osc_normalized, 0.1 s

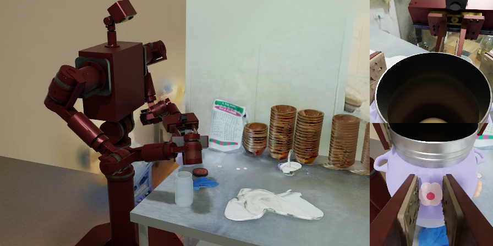R 412 -160 197, -34 81 -47, 92 39 0, 15. L 393 -108 221, 61 -77 -18, -79 -62 0, 67. Camera 955 -1677 881, -32 88 -34, 94 34 0

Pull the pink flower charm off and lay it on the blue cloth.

[0.003, -0.005, 0.003, 0.000, 0.000, 0.000, 1.00, 0.000, 0.000, 0.000, 0.000, 0.000, 0.000, 0.30]
